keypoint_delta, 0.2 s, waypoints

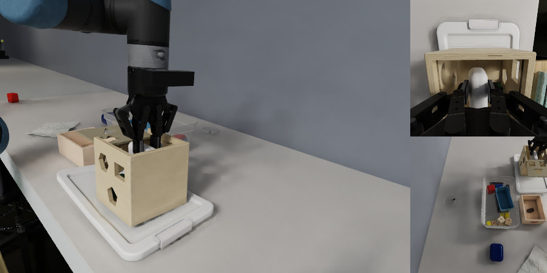R -106 204 517, -2 100 -4, -70 -4 -71, 28. Camera 348, 2 32 95, 100 -6 0

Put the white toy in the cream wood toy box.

R499542499480499479519501519
